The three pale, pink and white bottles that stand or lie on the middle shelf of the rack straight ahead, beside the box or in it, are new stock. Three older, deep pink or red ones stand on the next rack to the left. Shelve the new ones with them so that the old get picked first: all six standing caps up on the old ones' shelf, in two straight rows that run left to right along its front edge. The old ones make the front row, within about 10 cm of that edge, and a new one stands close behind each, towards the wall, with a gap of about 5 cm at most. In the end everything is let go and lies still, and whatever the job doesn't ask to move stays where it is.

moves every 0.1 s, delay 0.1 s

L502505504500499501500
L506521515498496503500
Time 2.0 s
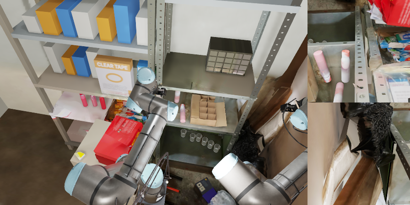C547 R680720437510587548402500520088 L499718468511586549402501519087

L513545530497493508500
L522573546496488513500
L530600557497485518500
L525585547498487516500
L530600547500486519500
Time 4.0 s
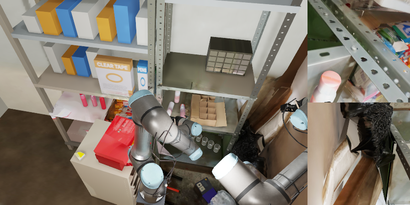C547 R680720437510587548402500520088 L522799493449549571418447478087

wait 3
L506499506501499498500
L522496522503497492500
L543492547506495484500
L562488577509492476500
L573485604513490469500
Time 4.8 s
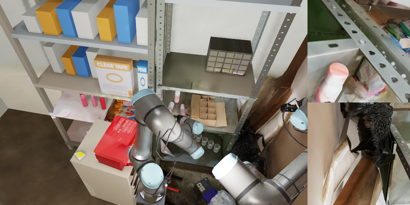C547 R680720437510587548402500520088 L528798500451550571415454474087

L558488589511491474500
L554487602514491472500
L545488606515491473500
L537489605516492474500
L526491590514493479500
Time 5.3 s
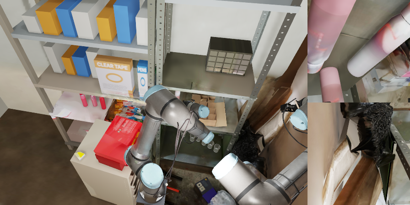C547 R680720437510587548402500520088 L544795527458553574409482462087

L516494563510495486500
L508496539507497491500
L503498521504498495500
L501499510502499498500
L500499505
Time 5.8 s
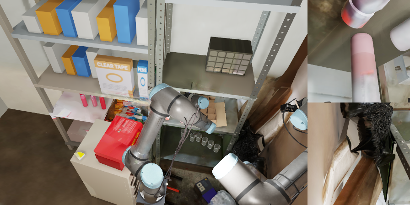C547 R680720437510587548402500520088 L548793546462550578410499456087

L500499502
hold
hold
hold
L498503506500500500472
L496506510500500500472
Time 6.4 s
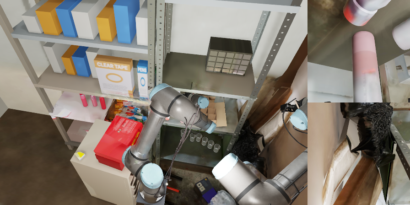C547 R680720437510587548402500520088 L548793546462550578410500456087

L493509515500500500472
L492511517
L491512519500500500481
L491512519
L493510516
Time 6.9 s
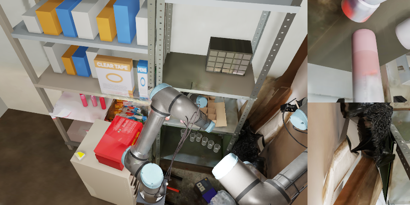C547 R680720437510587548402500520088 L546796551462550578410500456059

L494509514
L495508512
L496506509500500499460
L497504506500500499460
L498502504500500499460
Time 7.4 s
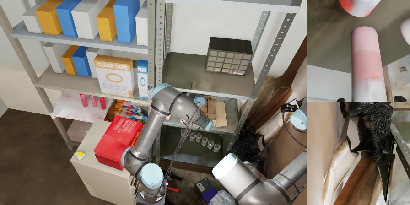C547 R680720437510587548402500520088 L544798554462550578410500456059

L499501502
L500501501500500500467
L500501501500500500481
L500501501500500500481
L500501500500500500481
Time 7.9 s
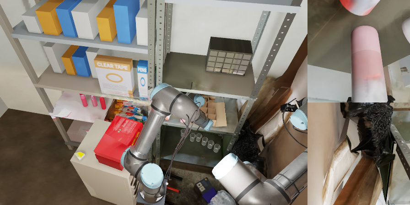C547 R680720437510587548402500520088 L544798555462550578410500456036

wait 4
L500493500
L500485500
L502473484504504502490
L504461467508507503490
L506454452512510504490
L507450441514512505490
L505460452512510504490
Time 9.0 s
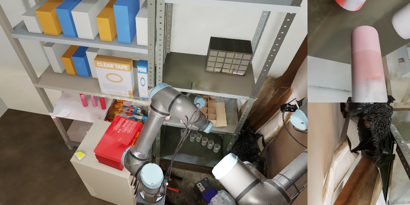C547 R680720437510587548402500520088 L545791549464545582408500460036

L503471466508507503490
L501482480505504501490
L500490490503502501490
L500494495
L500496498
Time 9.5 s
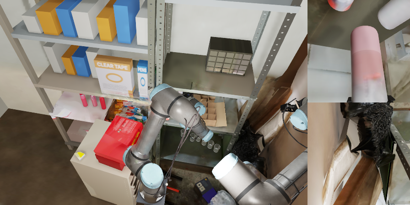C547 R680720437510587548402500520088 L546783539469537588406500467036

L500497499
L500498499
hold
hold
hold
